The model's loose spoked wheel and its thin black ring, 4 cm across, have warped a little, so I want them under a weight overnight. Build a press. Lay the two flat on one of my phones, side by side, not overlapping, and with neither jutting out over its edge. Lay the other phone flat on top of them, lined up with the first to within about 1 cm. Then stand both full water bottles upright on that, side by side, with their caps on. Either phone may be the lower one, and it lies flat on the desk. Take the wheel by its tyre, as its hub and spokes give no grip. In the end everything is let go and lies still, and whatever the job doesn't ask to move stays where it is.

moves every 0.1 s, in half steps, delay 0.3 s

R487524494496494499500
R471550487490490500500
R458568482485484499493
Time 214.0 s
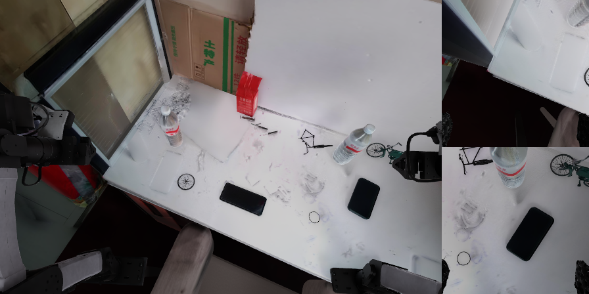C562 R624642318499589545600502497094 L403640328500589546600500499094

R453564480489482498493
R458558482493484495495
R471538487499490496500
R469540488499490496495
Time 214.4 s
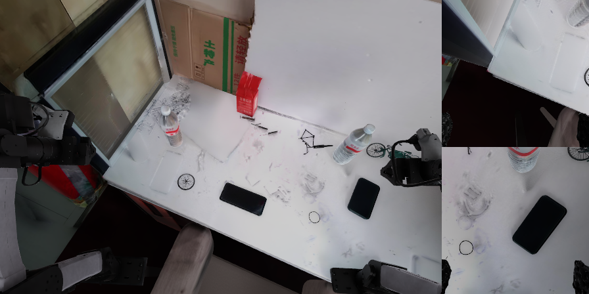C562 R618654316494594535600504505088 L403640328500589546600500499094

R467546488497490496495
R460560483493486495500
R469546488495490497500
R469546490495490495495
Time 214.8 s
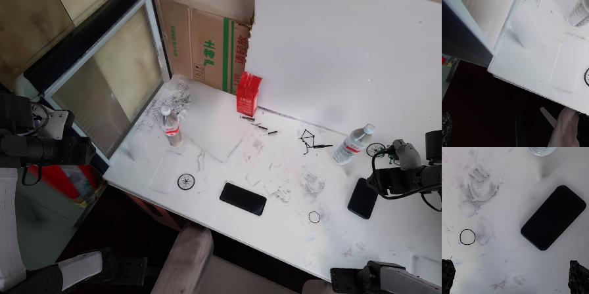C562 R612663313493595529599503513083 L403640328500589546600500499094

R468548490495490495495
R460560483493488495500
R471548487495492495500
R471548489495492495495
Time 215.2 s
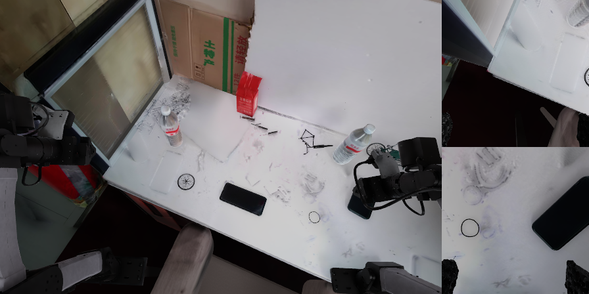C562 R606673310492597522598503521079 L403640328500589546600500499094

R468552490495490495495
R460568483491488494500
R471556485491492496500
R471558489489492494495
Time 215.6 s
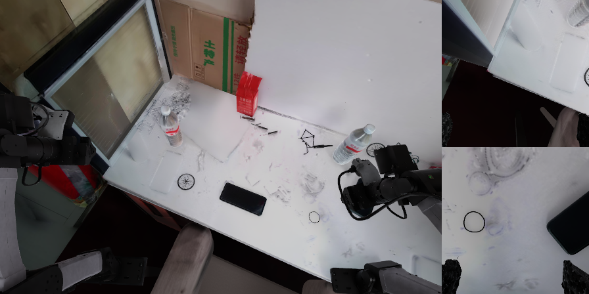C562 R600682307493598517596502529074 L403640328500589546600500499094

R468562490491492494495
R460572485486488492500
R471560485488492492500
R476550490491494494495
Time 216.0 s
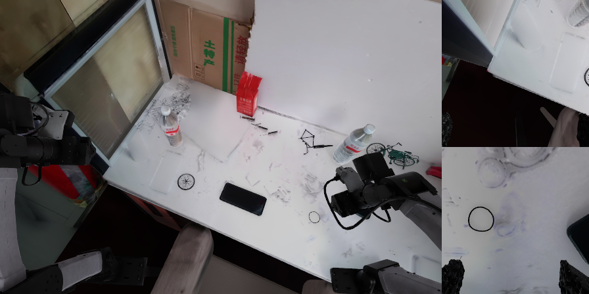C562 R594692304494599510593502536070 L403640328500589546600500499094

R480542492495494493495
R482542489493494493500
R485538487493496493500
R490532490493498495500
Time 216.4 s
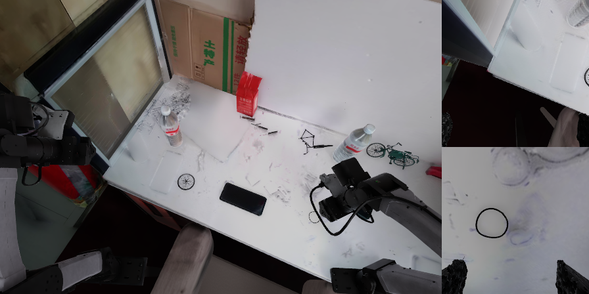C562 R589701303496600505591502542065 L403640328500589546600500499094

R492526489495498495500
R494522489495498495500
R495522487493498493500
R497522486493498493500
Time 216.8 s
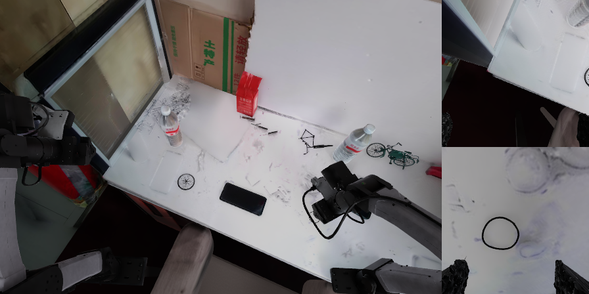C562 R586706302497600503590501544065 L403640328500589546600500499094

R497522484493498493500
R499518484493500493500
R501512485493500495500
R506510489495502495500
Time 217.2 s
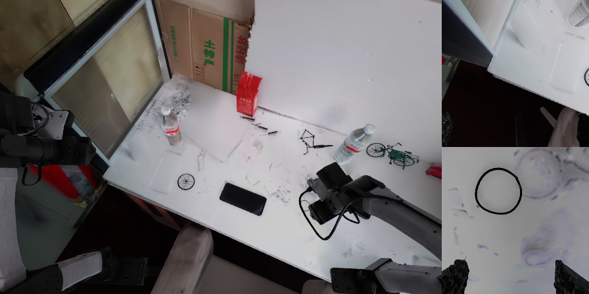C562 R584708302498600502589501546065 L403640328500589546600500499094

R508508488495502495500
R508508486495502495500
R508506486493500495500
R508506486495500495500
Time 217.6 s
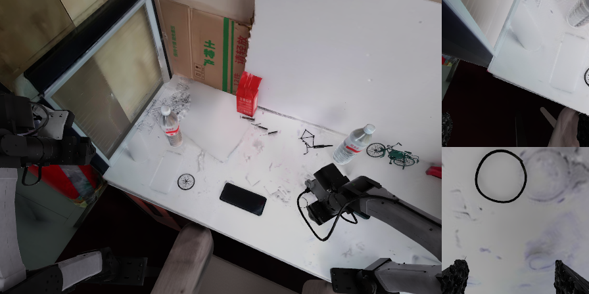C562 R584709302498600502588501547065 L403640328500589546600500499094

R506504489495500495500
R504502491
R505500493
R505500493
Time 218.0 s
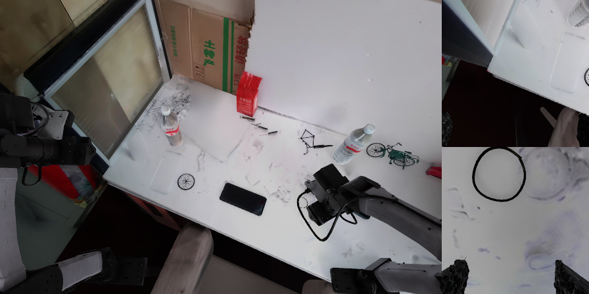C562 R584710301499600501589501546065 L403640328500589546600500499094

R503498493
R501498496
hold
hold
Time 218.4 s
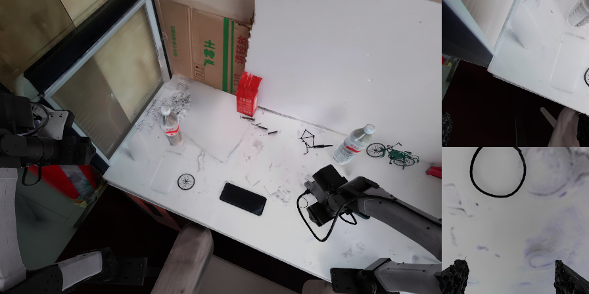C562 R585710300500600500589500546065 L403640328500589546600500499094

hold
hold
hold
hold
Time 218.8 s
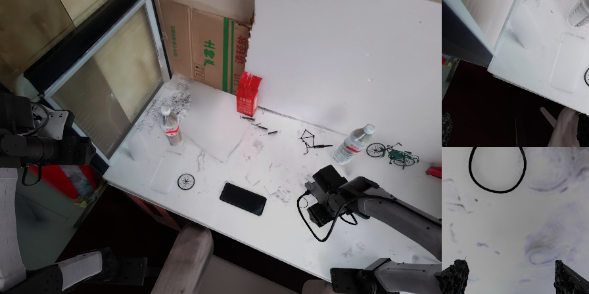C562 R585710300501600499589500546065 L403640328500589546600500499094

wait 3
R484498523
R470498543500496502500
R455496564
R452496566503496504500
R463496550
R470506536502496502500
R475514531
